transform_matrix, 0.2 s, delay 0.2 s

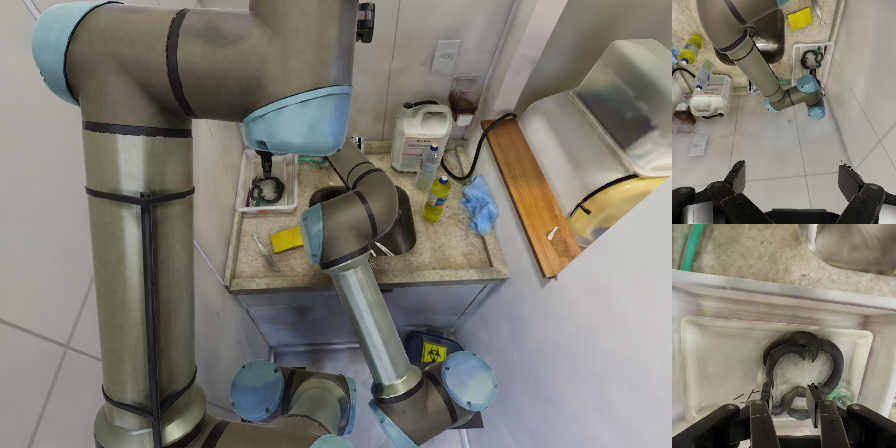R 731 280 108, -2 14 -99, -99 -13 0, 36. L 367 68 789, 71 6 -71, 2 100 10, 88. Camera -123 48 1062, 55 -1 -84, -4 -100 -2
right matrix: 0.127 -0.992 -0.015 0.731 -0.981 -0.128 0.143 0.280 -0.144 -0.003 -0.990 0.108; gripper: 0.036
left matrix: -0.708 0.017 0.706 0.367 0.081 0.995 0.057 0.068 -0.701 0.098 -0.706 0.789; gripper: 0.088

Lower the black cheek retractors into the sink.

right matrix: 0.112 -0.993 -0.021 0.752 -0.981 -0.114 0.158 0.284 -0.159 0.003 -0.987 0.107
left matrix: -0.708 0.016 0.706 0.367 0.080 0.995 0.058 0.068 -0.702 0.098 -0.706 0.789
